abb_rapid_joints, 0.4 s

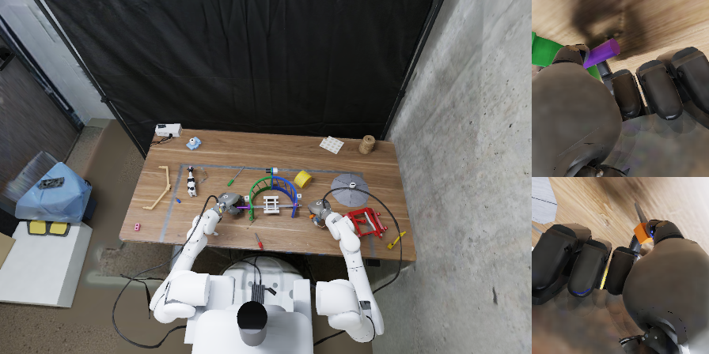R joints -73 -30 6 -125 -62 16 51, 444 -225 70, 5 -21 -98, -99 -15 -2, 11, tips -67 -153 227, -66 -171 228, -31 -138 134, -12 -143 127, 7 -146 125. L joints 66 28 11 -106 48 -3 -21, 494 127 26, 4 -39 -92, 100 8 1, 14, tips -49 158 217, -49 182 219, -18 147 127, 0 153 117, 17 159 112. Camera -125 -11 1378, 51 2 -86, 5 -100 1
T_ROB_R: MoveAbsJ [-72.5,-30.4,5.6,-124.7,-62.1,15.9,51.4], vmax, fine, tool0;
T_ROB_R: g_MoveTo 10.7;
T_ROB_R: Set_thumb [-67.1,-152.8,226.8];
T_ROB_R: Set_index [-66.1,-171.2,227.6];
T_ROB_R: Set_middle [-30.6,-137.6,134.4];
T_ROB_R: Set_ring [-12.2,-142.6,127.0];
T_ROB_R: Set_little [6.6,-146.1,125.4];
T_ROB_L: MoveAbsJ [65.9,27.9,11.2,-105.9,48.0,-3.1,-20.6], vmax, fine, tool0;
T_ROB_L: g_MoveTo 13.9;
T_ROB_L: Set_thumb [-48.7,158.4,217.1];
T_ROB_L: Set_index [-49.4,182.1,218.6];
T_ROB_L: Set_middle [-17.8,147.0,126.6];
T_ROB_L: Set_ring [-0.4,152.9,117.1];
T_ROB_L: Set_little [17.2,158.9,112.1];

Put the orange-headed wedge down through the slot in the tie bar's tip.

T_ROB_R: MoveAbsJ [-68.0,-29.0,10.1,-113.3,-45.6,20.9,48.7], vmax, fine, tool0;
T_ROB_R: g_MoveTo 0.0;
T_ROB_R: Set_thumb [-67.2,-152.7,226.9];
T_ROB_R: Set_index [-66.0,-171.0,227.5];
T_ROB_R: Set_little [6.6,-146.2,125.3];
T_ROB_L: g_MoveTo 0.0;
T_ROB_L: Set_thumb [-48.9,158.1,217.3];
T_ROB_L: Set_index [-49.3,181.8,218.5];
T_ROB_L: Set_ring [-0.4,152.9,117.3];
